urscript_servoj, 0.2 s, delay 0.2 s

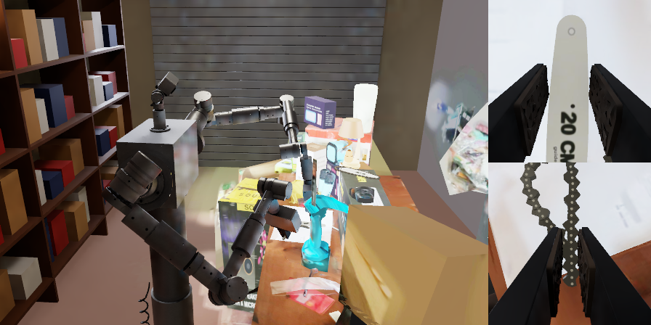R joints 143 -94 -117 -96 44 87 4, 451 42 25, 25 49 -83, 90 -44 0, 10. L joints 1 62 -6 -98 -82 70 -83, 556 156 21, 18 -1 -98, -4 -100 0, 28. Torso joints 397. Base. Head 12 42. Camera 474 -1288 781, -12 93 -34, 99 13 0
servoj([2.4966, -1.6344, -2.0355, -1.6809, 0.7691, 1.5215, 0.0680]) # right
rq_move(223) # right
servoj([0.0229, 1.0897, -0.1064, -1.7089, -1.4339, 1.2207, -1.4559]) # left
rq_move(164) # left
set_torso([0.397])
set_base([0.000, 0.000, 0.0000])
set_head([0.2101, 0.7340])

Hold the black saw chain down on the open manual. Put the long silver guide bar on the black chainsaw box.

servoj([2.5128, -1.6429, -2.0369, -1.6574, 0.7687, 1.5415, 0.0680]) # right
rq_move(255) # right
servoj([0.0214, 1.0757, -0.1149, -1.7210, -1.4380, 1.2293, -1.4559]) # left
rq_move(255) # left
set_base([0.000, 0.000, -0.0002])
set_head([0.2085, 0.7326])
